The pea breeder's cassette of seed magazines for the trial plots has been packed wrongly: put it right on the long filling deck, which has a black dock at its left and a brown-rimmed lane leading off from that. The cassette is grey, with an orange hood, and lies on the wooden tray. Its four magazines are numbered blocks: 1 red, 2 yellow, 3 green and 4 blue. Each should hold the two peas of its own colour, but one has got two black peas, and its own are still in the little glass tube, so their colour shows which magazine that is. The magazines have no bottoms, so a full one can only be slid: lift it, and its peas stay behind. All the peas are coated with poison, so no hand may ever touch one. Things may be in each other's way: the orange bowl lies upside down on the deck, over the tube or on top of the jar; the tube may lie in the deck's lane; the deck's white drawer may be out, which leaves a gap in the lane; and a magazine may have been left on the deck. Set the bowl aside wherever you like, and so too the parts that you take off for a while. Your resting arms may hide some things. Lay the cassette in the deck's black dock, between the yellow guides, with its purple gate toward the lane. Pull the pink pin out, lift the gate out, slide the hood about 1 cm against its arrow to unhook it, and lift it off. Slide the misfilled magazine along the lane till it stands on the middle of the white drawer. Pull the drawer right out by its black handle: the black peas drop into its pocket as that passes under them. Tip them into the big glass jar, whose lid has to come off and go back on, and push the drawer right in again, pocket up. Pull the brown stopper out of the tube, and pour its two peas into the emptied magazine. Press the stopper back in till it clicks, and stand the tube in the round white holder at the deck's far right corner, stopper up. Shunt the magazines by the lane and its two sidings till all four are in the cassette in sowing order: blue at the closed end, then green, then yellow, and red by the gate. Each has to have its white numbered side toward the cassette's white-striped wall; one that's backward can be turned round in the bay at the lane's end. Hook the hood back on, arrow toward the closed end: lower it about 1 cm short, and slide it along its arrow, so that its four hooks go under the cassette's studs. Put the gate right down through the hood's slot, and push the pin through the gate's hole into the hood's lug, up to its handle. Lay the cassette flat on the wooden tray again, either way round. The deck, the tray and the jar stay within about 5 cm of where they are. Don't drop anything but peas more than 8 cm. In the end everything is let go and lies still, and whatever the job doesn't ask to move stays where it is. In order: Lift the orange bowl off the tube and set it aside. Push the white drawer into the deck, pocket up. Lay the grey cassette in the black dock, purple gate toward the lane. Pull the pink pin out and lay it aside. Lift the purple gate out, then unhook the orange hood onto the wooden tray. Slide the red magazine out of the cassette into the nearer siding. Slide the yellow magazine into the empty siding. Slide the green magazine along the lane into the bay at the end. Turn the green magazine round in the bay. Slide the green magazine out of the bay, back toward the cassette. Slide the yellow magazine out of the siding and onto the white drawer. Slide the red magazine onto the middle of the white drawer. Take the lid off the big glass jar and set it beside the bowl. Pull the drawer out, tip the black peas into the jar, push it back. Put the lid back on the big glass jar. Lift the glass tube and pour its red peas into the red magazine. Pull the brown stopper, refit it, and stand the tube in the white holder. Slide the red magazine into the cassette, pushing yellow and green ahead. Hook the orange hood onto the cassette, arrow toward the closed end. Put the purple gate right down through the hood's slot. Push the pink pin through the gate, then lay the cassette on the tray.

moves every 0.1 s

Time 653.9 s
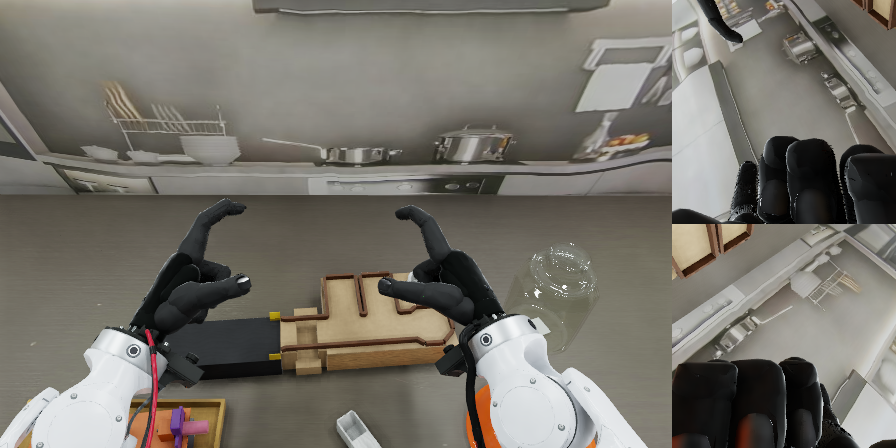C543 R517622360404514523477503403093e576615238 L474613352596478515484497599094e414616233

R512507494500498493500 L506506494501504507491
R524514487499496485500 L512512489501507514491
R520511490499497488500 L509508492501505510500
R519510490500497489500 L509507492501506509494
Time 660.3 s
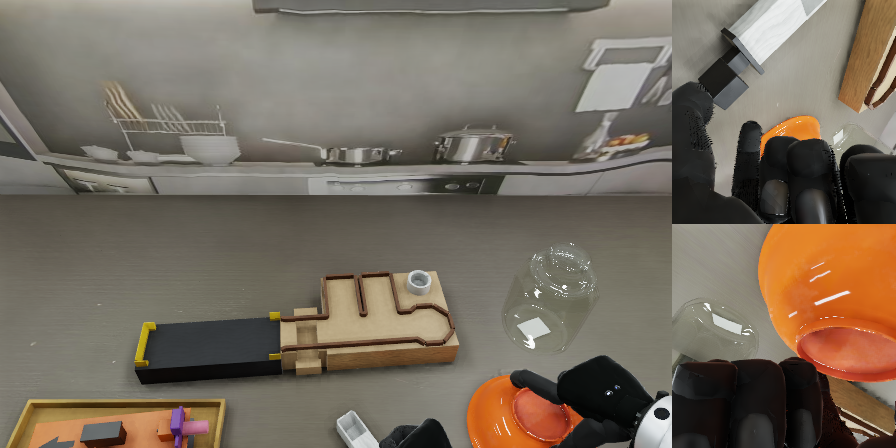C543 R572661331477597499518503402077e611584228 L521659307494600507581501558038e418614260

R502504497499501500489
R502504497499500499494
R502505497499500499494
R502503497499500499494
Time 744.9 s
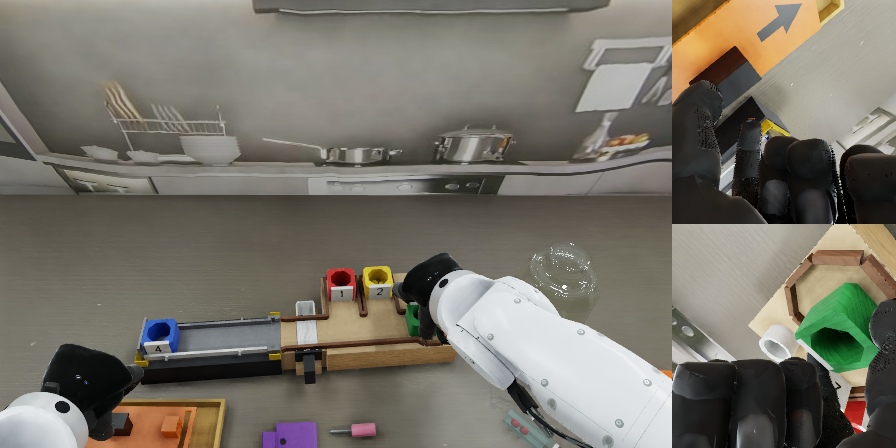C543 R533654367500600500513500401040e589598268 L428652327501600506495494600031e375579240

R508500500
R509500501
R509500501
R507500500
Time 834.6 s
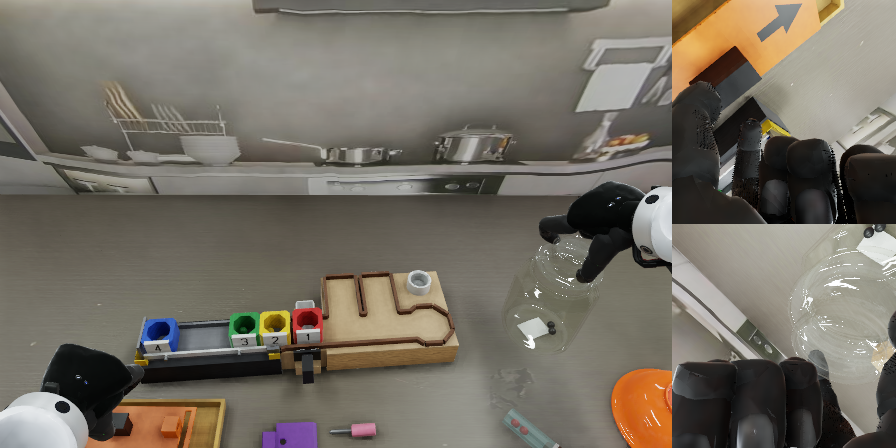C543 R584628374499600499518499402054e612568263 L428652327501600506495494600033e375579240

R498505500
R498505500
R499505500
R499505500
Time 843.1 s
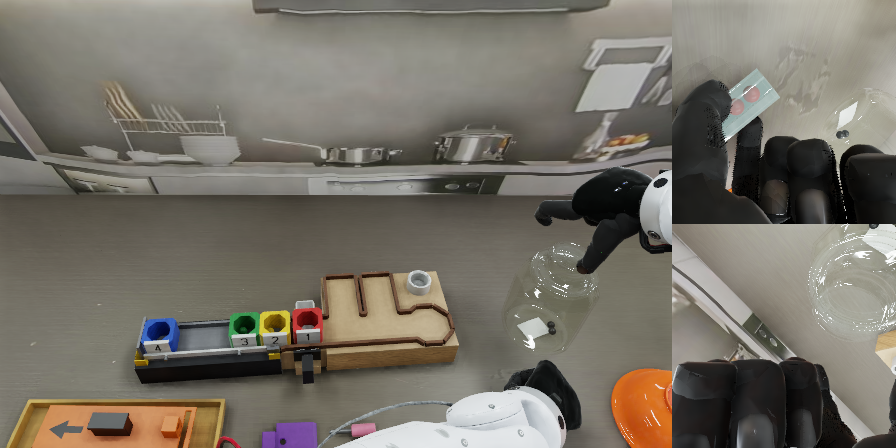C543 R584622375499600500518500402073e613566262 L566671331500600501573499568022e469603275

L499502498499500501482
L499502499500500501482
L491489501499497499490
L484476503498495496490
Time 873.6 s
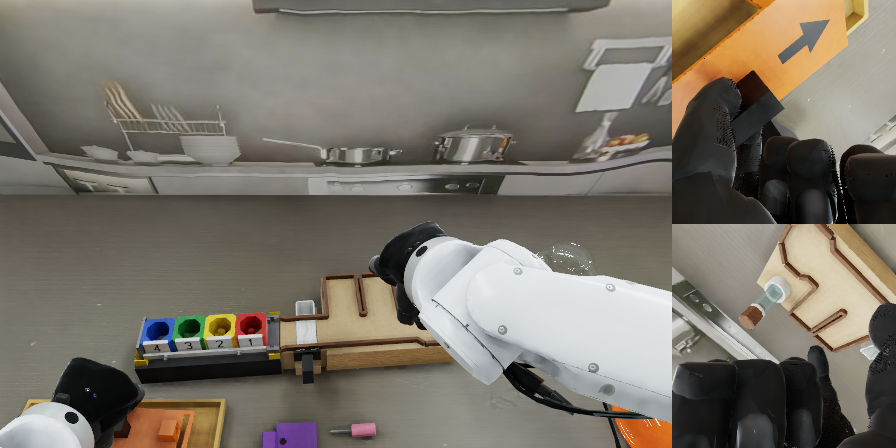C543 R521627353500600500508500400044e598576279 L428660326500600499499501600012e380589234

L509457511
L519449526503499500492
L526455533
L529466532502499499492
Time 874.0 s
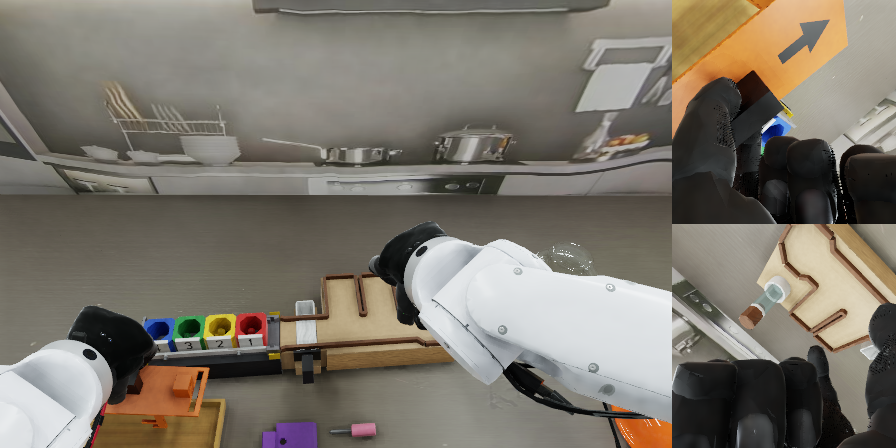C543 R521627353500600500508500400044e598576279 L435643335499600500497500600012e382592241

L525474530
L523480527501499499492
L514487517
L515493519501499499492
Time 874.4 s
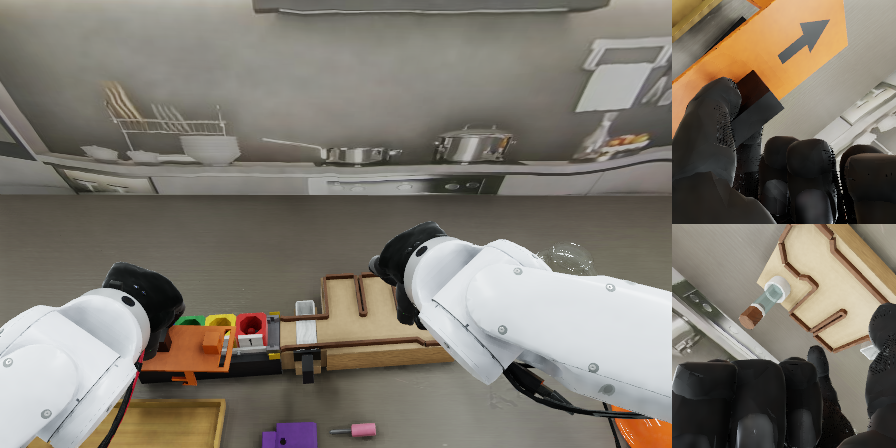C543 R521627353500600500508500400044e598576279 L443637344500600501496499600012e390599251

L520498524500498500492
L524496527
L516497518
L512500515500499500492
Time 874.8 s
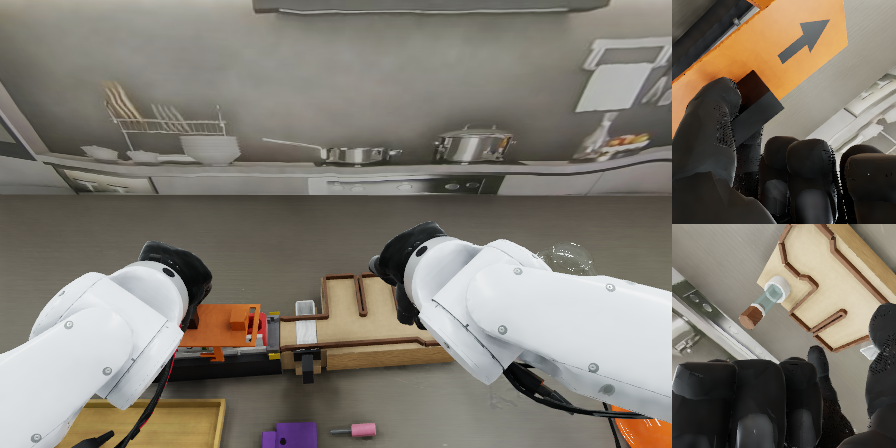C543 R521627353500600500508500400044e598576279 L450637352500600501494499600012e398603259

L511503515
L512503514
L509503512501499500492
L508502509
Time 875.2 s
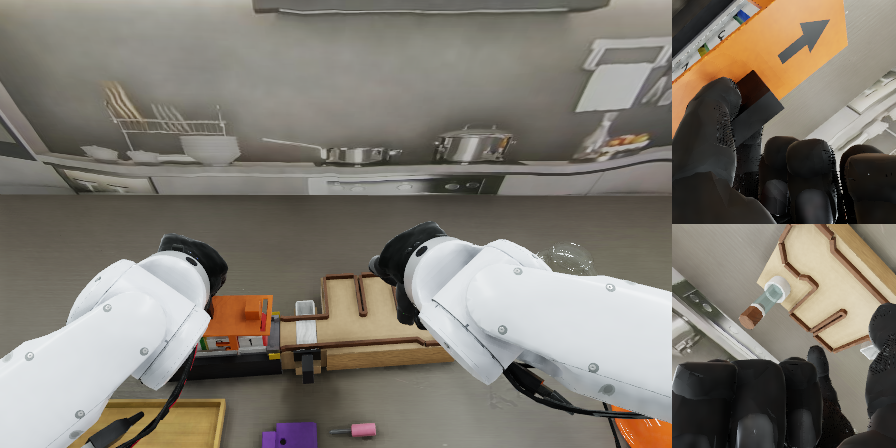C543 R521627353500600500508500400044e598576279 L454638357500600501492499600012e403605263

L507501507
L506500507
L505500507
L505500507
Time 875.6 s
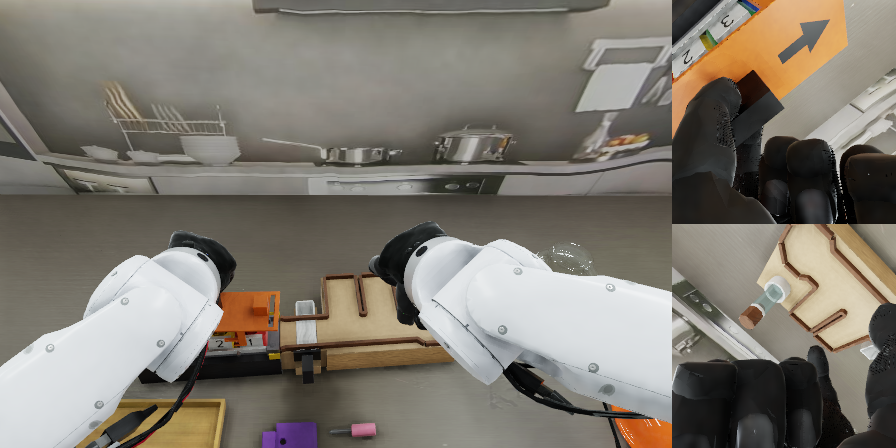C543 R521627353500600500508500400044e598576279 L456639359500600501492499600012e405606265

L505500507500499500492
L504500505
L502499502
hold
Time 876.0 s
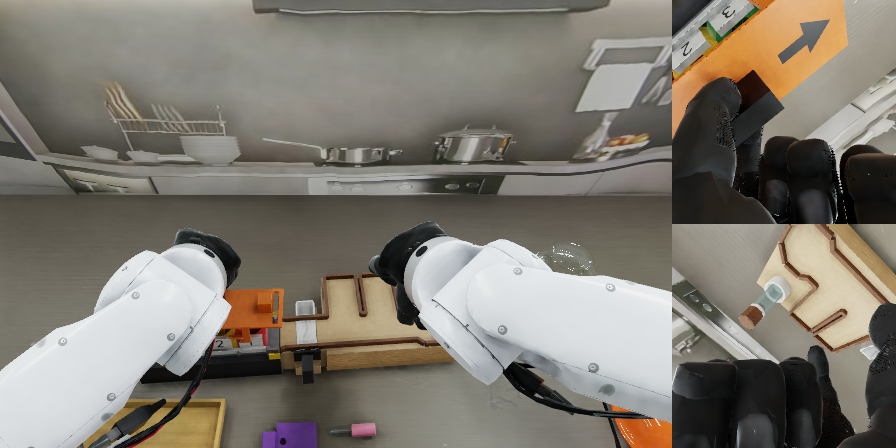C543 R521627353500600500508500400044e598576279 L457639361500600501491499600012e407606266

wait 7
L501503500
L501506500
L500506500
L500507499500498500492
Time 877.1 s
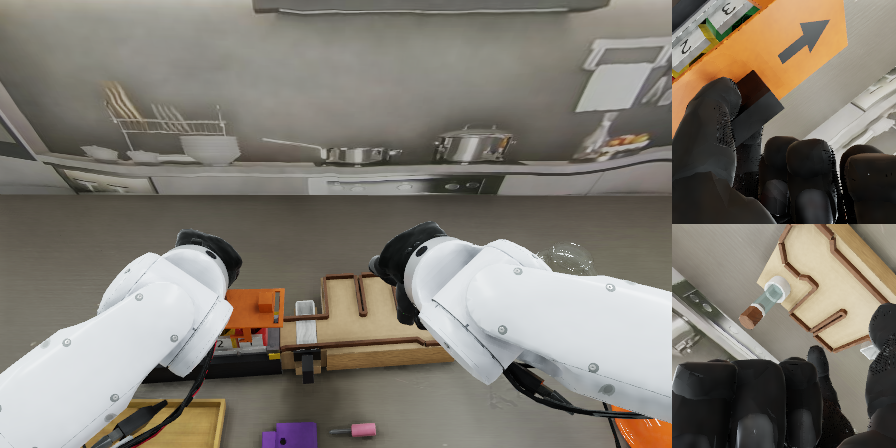C543 R521627353500600500508500400044e598576279 L457640361500600502491498600012e407606266

L500509499
L501508498
L500508499
L500508500499499499492
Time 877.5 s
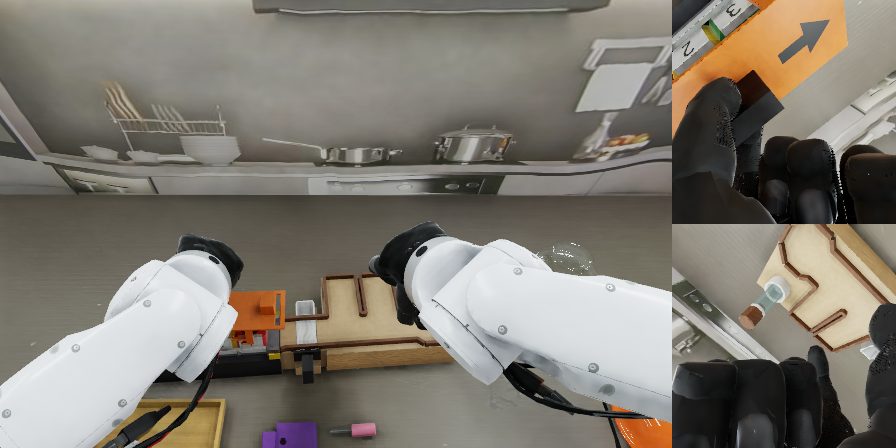C543 R521627353500600500508500400044e598576279 L457642361501600502489498599012e408607266

L500507499
L500507499500499500492
L500508499500498500492
L500508498
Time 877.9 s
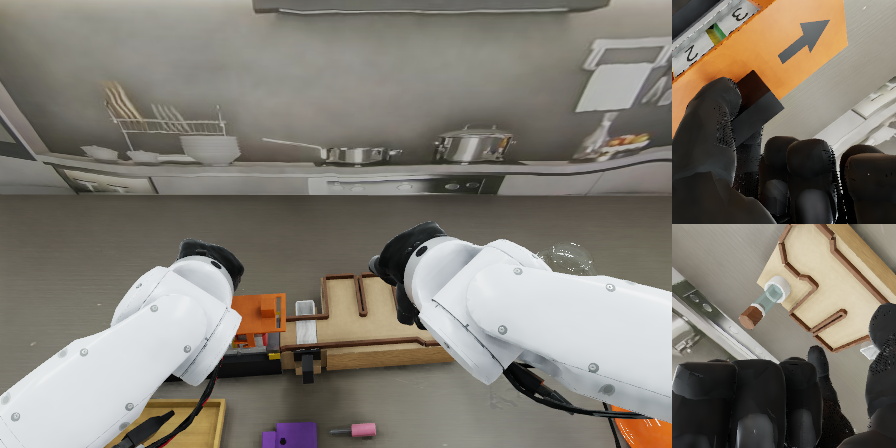C543 R521627353500600500508500400044e598576279 L457645361501600502487499599012e409607266

L500506499
L499505499
L500506499
L500506499
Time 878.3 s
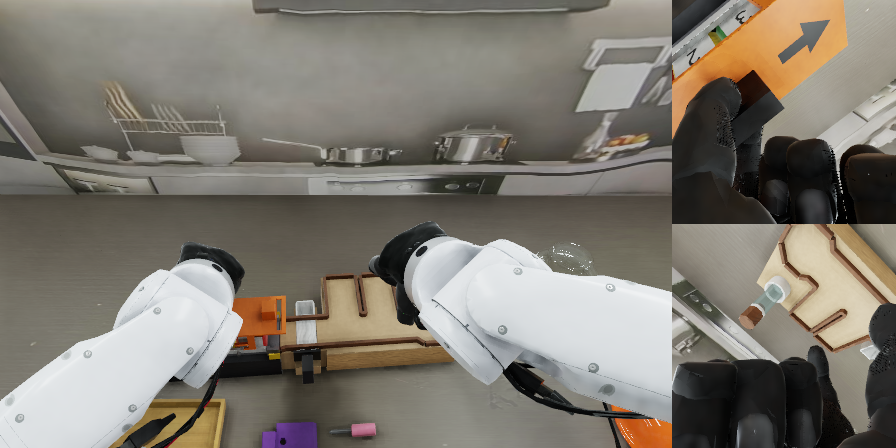C543 R521627353500600500508500400044e598576279 L457646361501600501487499599012e409608265

L500507499
L499508500
L499509500
L499509499
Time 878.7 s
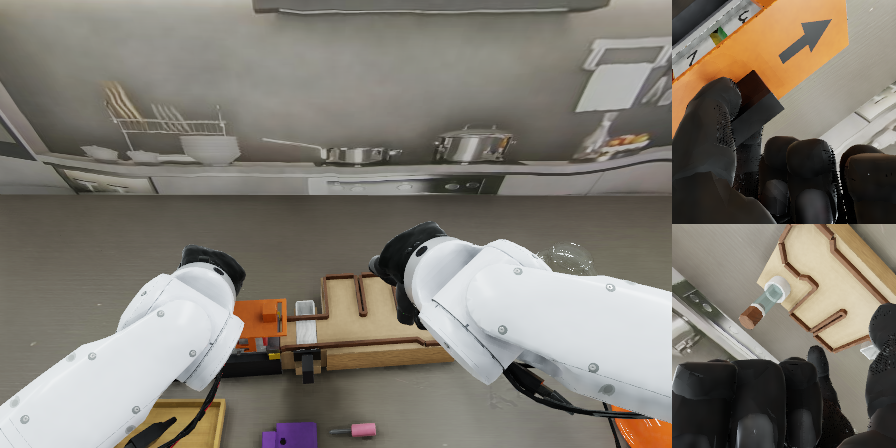C543 R521627353500600500508500400044e598576279 L457648362501600502487498599012e409608265

L499509498
L500508499
L500505499
L500504499
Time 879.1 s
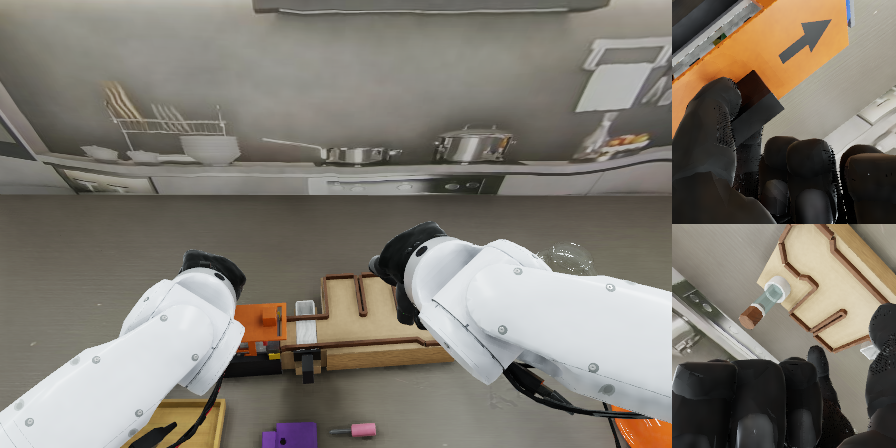C543 R521627353500600500508500400044e598576279 L457650362501600501487499599012e410608265

L500503499
L500502499
L499502498
L499502498
L500503499
L499502499
L499502499
L499502499
L499502499
L499502499
L499502499
L499502499
L499502499
L499502499
L500502499
L497501499
L494501498
L492501498
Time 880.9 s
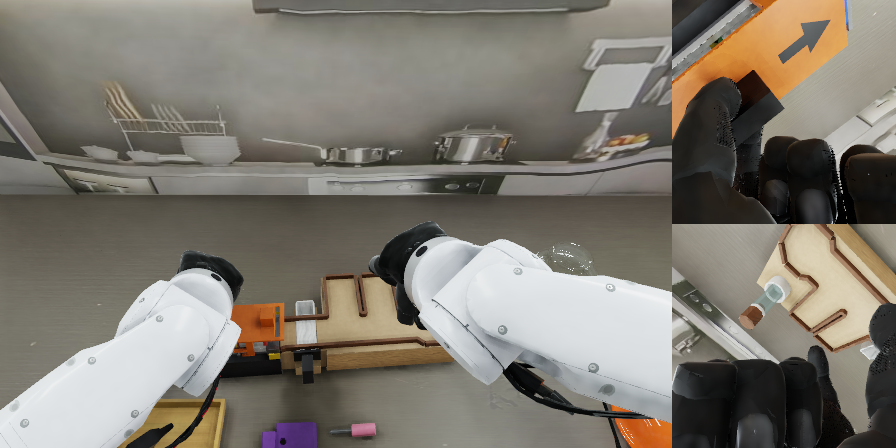C543 R521627353500600500508500400044e598576279 L456650362501600501487499599012e409608264

L493501499
L493500499
L493500499
L495500499
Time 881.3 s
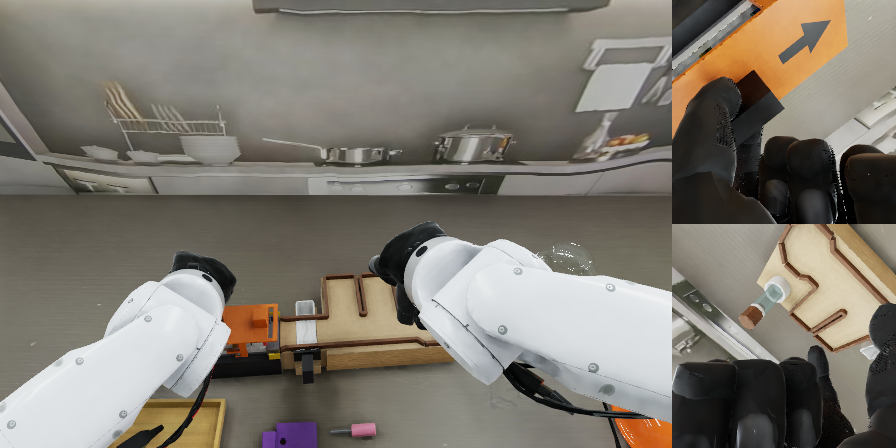C543 R521627353500600500508500400044e598576279 L454650361501600501487499599012e407608263

L498500499
L498500500
L498500500
L498500500
L498500500
L498500500
L498500500
L498500500
L500500500
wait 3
R487500493501500499500
R474500485
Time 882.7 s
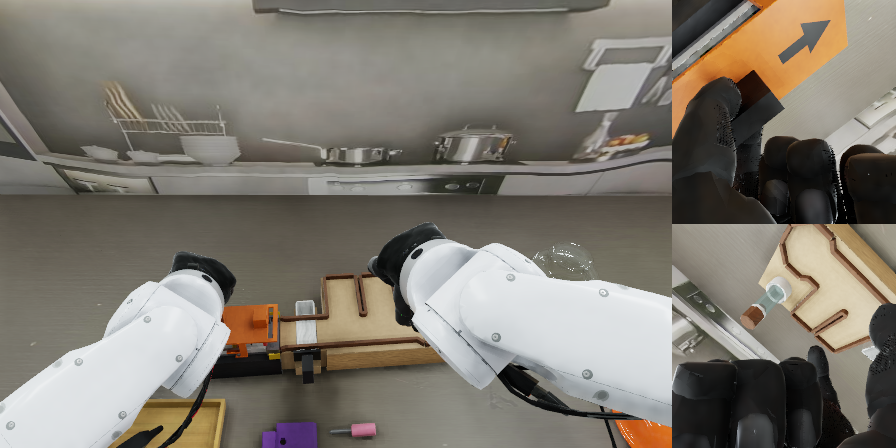C543 R519627352502600501507501400044e597577280 L454650361501600501487499599012e407608263

R463501479500498499500
R477500487
R477503488500499499494
R474506486500500498494
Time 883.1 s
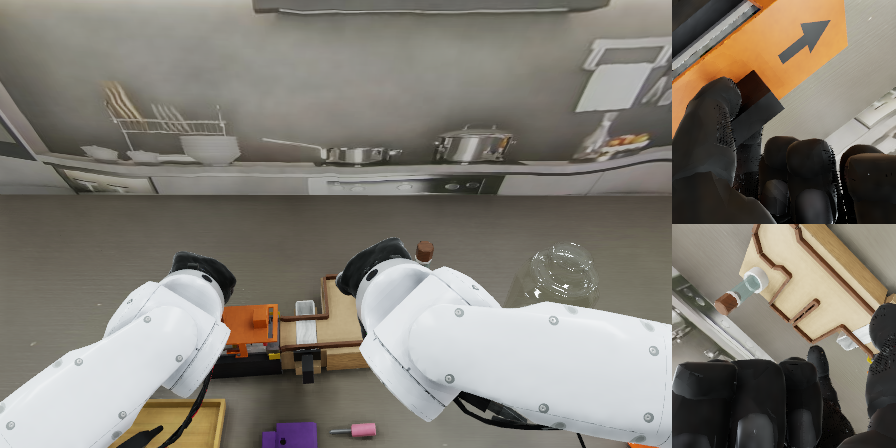C543 R509628346504600501508501400043e590579285 L454650361501600501487499599012e407608263

R465509480
R479506488
R481511490500500499500
R478518488500501498500
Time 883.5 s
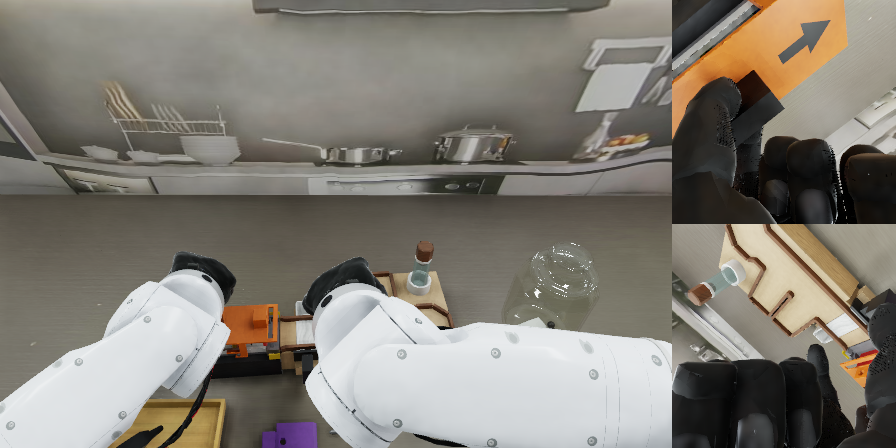C543 R500631341505600502508501400042e583582288 L454650361501600501487499599012e407608263

R470523482499499498500e472522502
R482515488e483519497
R485519489
R483524491500500499500
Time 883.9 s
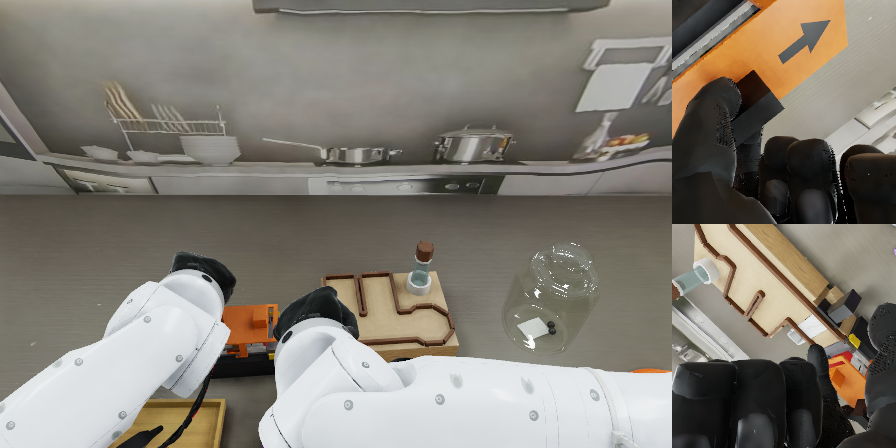C543 R492639337507600502508501400042e575589288 L454650361501600501487499599012e407608263

R478531486
R486521490e485518492
R487520492e486520488
R484526491499500499500
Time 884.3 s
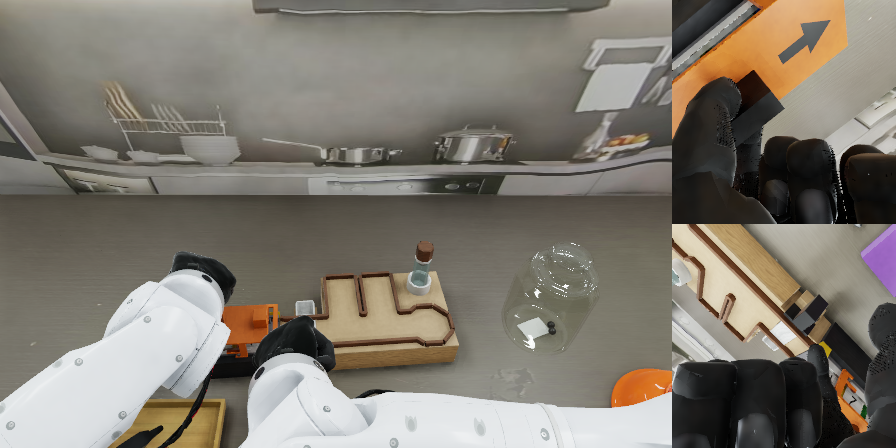C543 R486648333508600502509501400042e568596286 L454650361501600501487499599012e407608263

R481530487
R487520491
R490516493e487516487
R489515495501500499500e487518484
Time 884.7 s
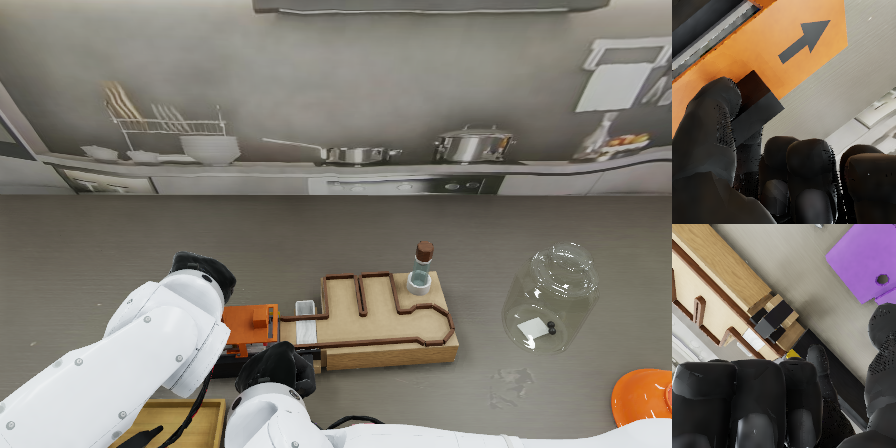C543 R481656330510600502509501400042e562601282 L454650361501600501487499599012e407608263

R490517492
R491513494
R493509496
R494508496
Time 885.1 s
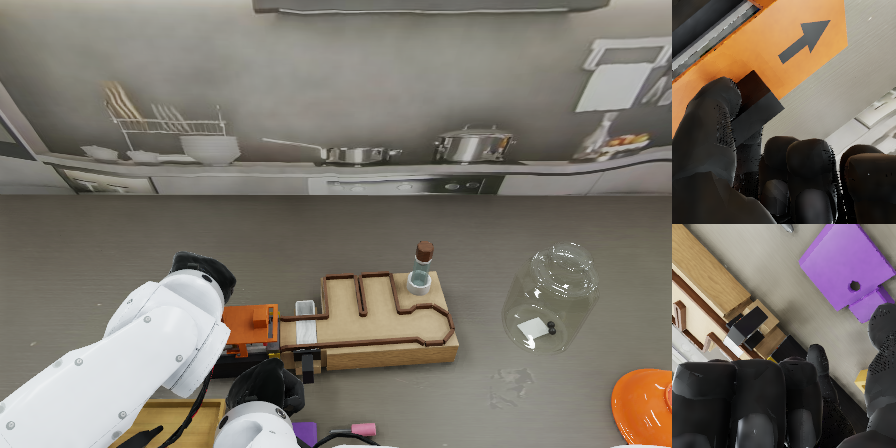C543 R478661328510599502509501400042e558604279 L454650361501600501487499599012e407608263

R495507497e494509489
R495506497e493510488
R495507496
R494506497
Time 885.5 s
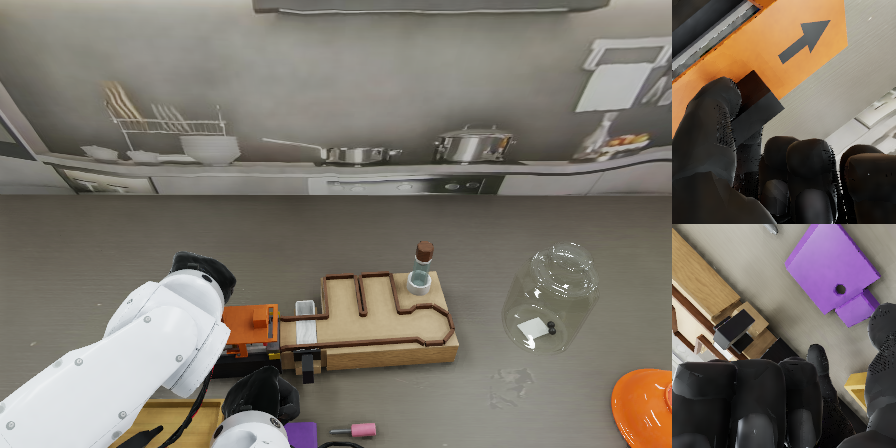C543 R477663327510599502509501400042e557607276 L454650361501600501487499599012e407608263

R496504499
R497501499
Re498503496
Re498503496
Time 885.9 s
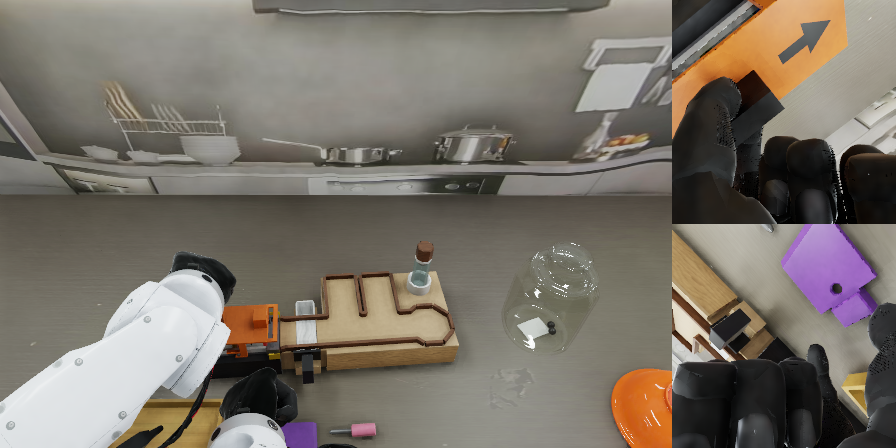C543 R476664327510599502509501400042e556608275 L454650361501600501487499599012e407608263

hold
hold
hold
hold
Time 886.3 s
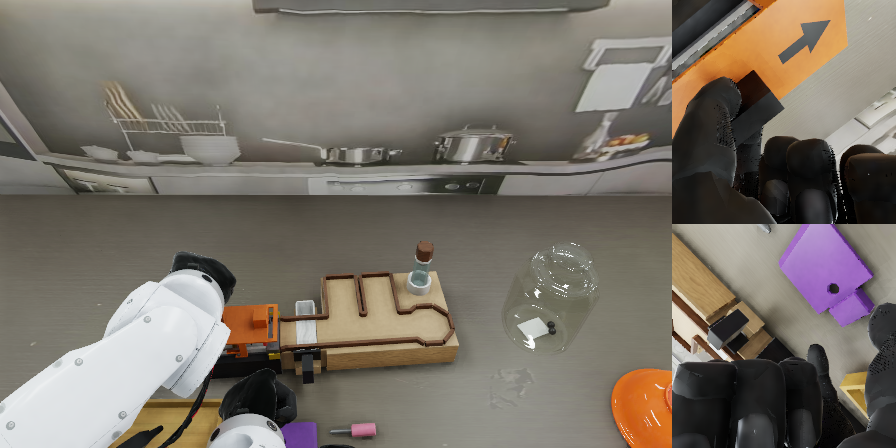C543 R476664327510599502509501400042e556608275 L454650361501600501487499599012e407608263

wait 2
R500508500
R501515500
R502519498
R501519498
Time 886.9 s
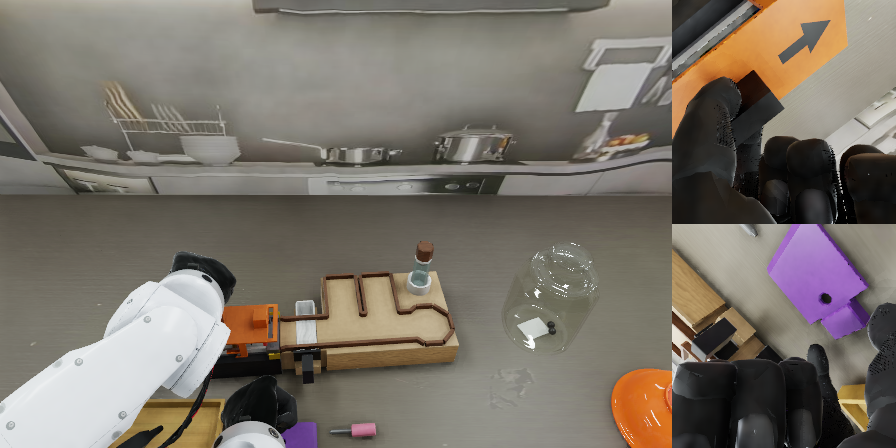C543 R476669327510599502509501400042e555609273 L454650361501600501487499599012e407608263

R501512498499500499460
R501505499499500499460e498504494
R500501499500500500483e499503495
R500501499500501500483
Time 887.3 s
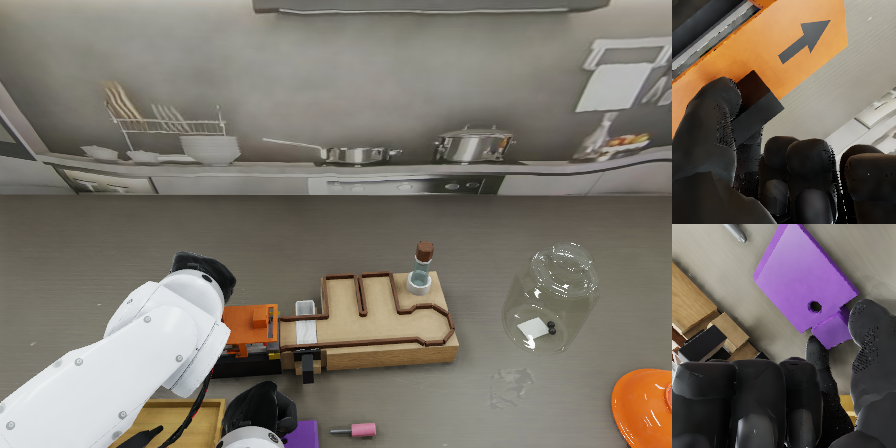C543 R476671327511599502509501400022e555610272 L454650361501600501487499599012e407608263

R500501499500500500483
R503478502499500504490
R507455506499500508490
R511444515500500515490
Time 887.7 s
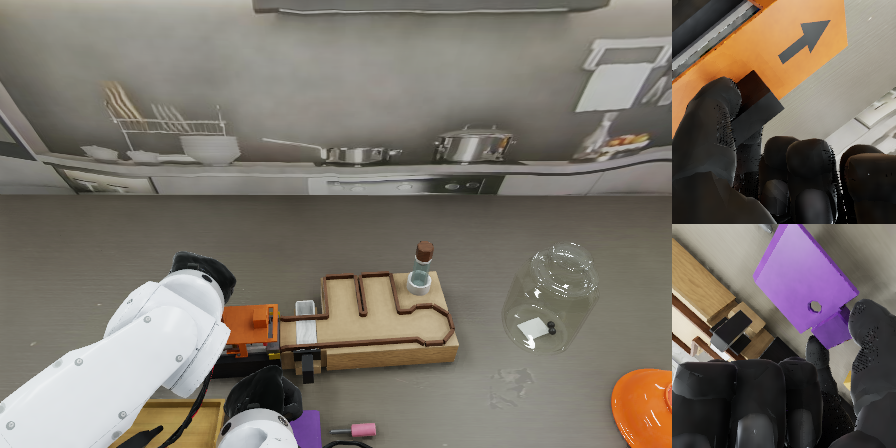C543 R477660328502600500510500400022e561609273 L454650361501600501487499599012e407608263

R514447518499500519490
R516453520499501519490e535495490
R514456520500501519490e529497488
R512466517499501519490
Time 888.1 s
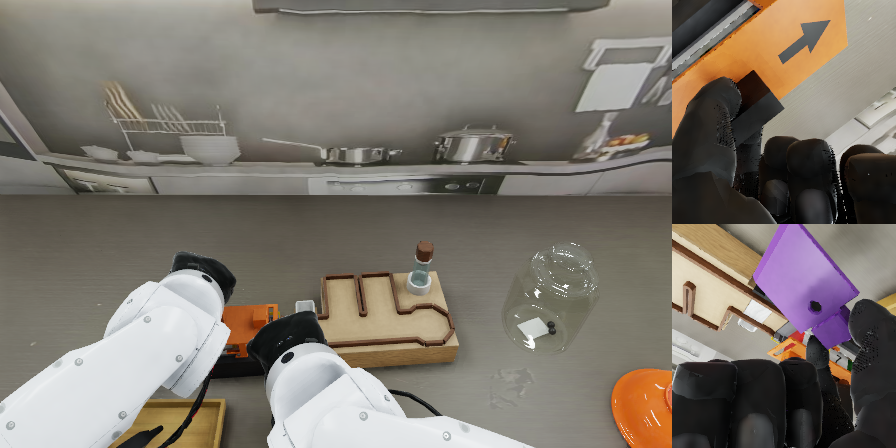C543 R481642335474597498510500401022e574606270 L454650361501600501487499599012e407608263

R512472518499501519490
R510480518498501519490
R509486518498502518490
R508492518498502518490
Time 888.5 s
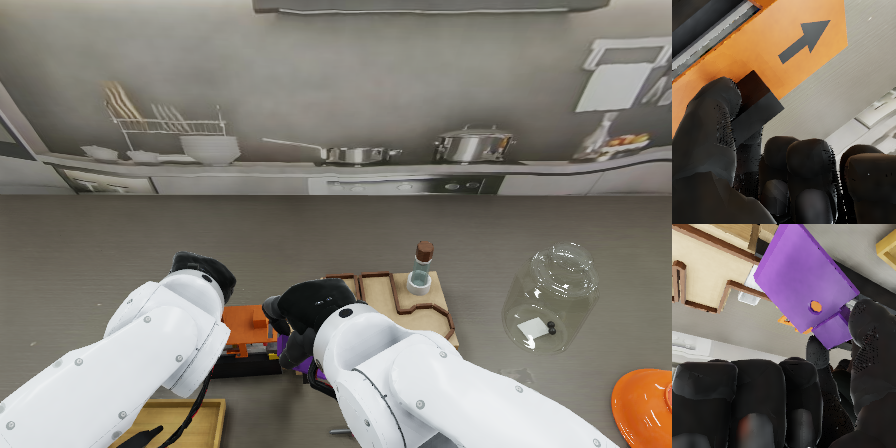C543 R483634342448585495510501401022e579607264 L454650361501600501487499599012e407608263

R507497518498501518490
R507501518498501518490
R506502518498502518490
R503503518498502518490
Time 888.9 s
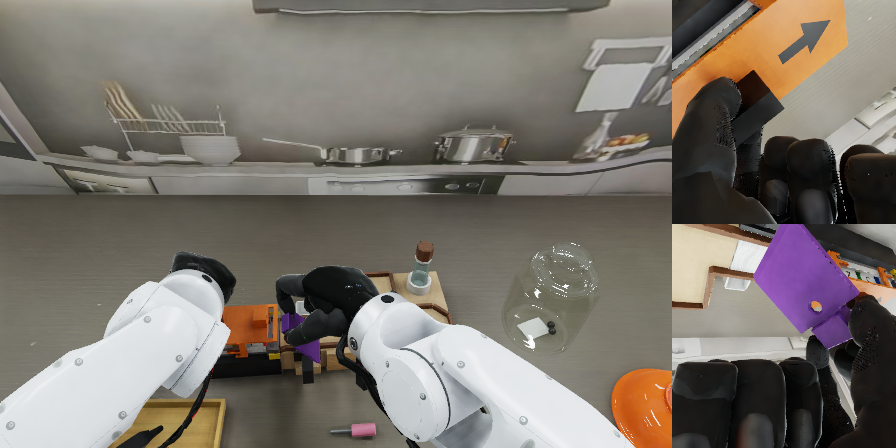C543 R484633349426567494510501400022e579609259 L454650361501600501487499599012e407608263

R501503517498501519490
R498503517498501519490
R497503518498501518490
R493503517497500517490
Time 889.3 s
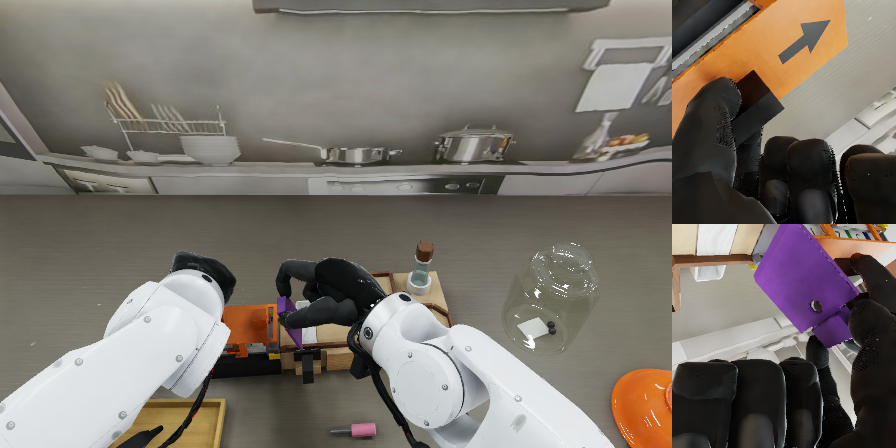C543 R482633355411544492510501400022e574612258 L454650361501600501487499599012e407608263

R493503515498501515490
R493501512499501511490
R494501509499500509490
R494499508499500507490
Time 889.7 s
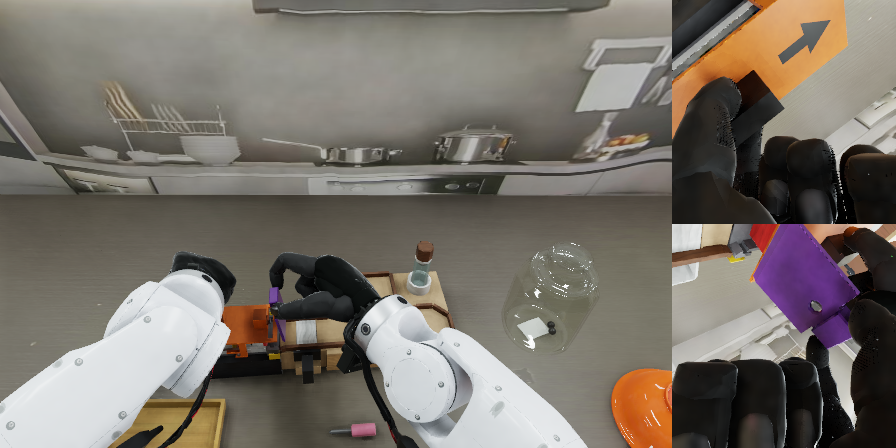C543 R479634359405529491509501400022e567614260 L454650361501600501487499599012e407608263

R495500507499501506490
R495499506500501506490
R495500506499500506490
R495499506499500506490
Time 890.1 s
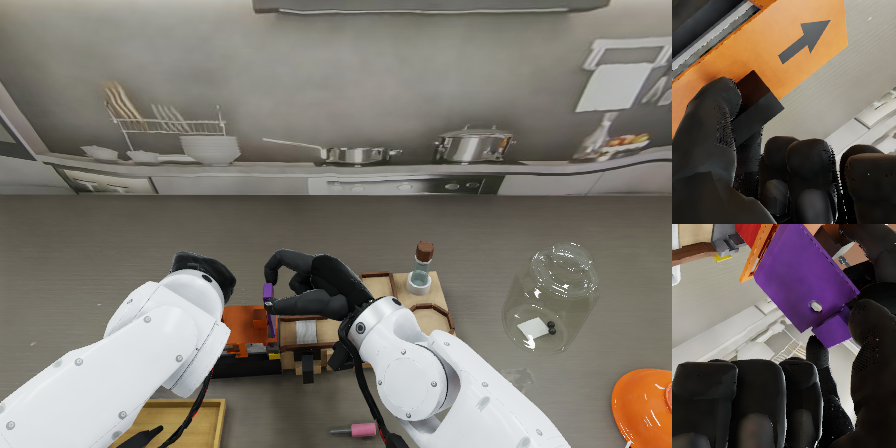C543 R477634361402520491509500400022e564614261 L454650361501600501487499599012e407608263

R497499505500500504490
R498499503
R500499502
R500498501
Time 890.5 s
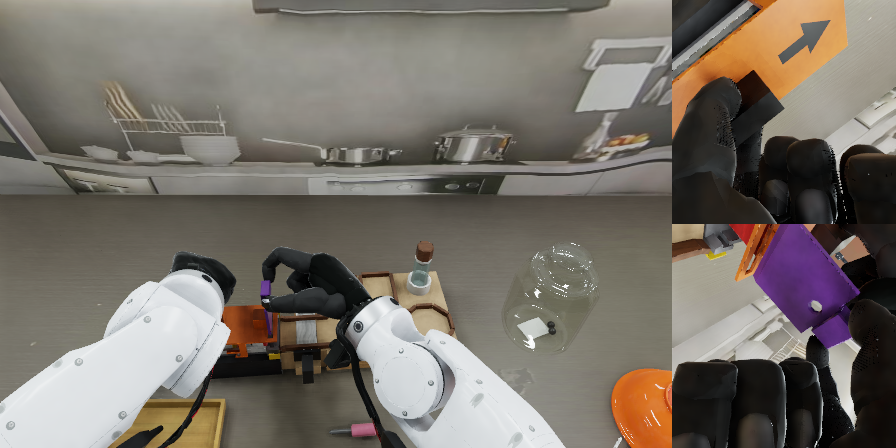C543 R476634362402518491509501400022e562614262 L454650361501600501487499599012e407608263

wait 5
R500500502499497500490
R501502503499495501490
R502505503500497501490
R501507502
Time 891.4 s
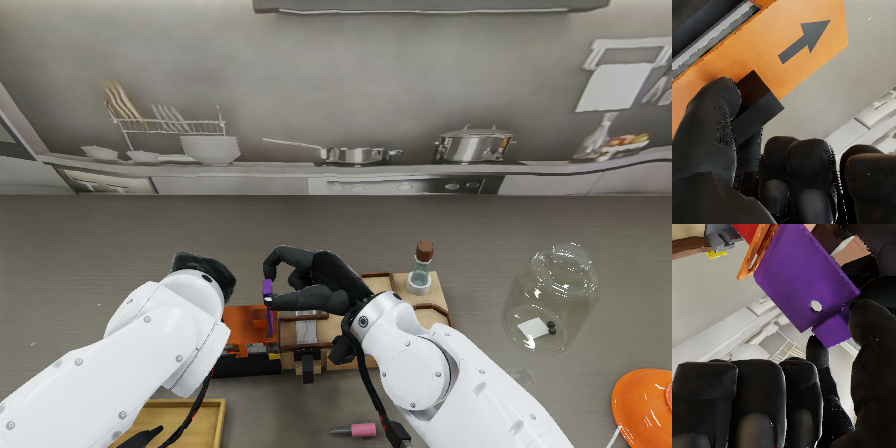C543 R477634363402517487513500401022e562613264 L454650361501600501487499599012e407608263

R499506500
R499506500
R499507499
R499509499
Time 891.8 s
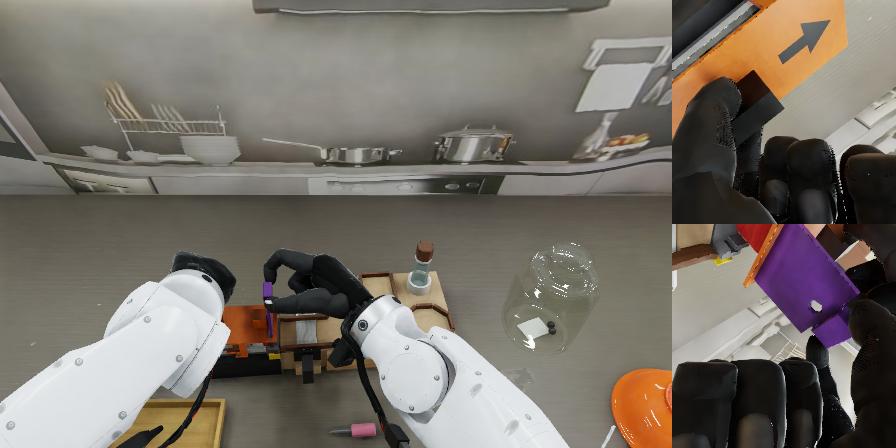C543 R477636363402516487513500401022e561613265 L454650361501600501487499599012e407608263

R499508500
R500508500
R500508500
R500507500
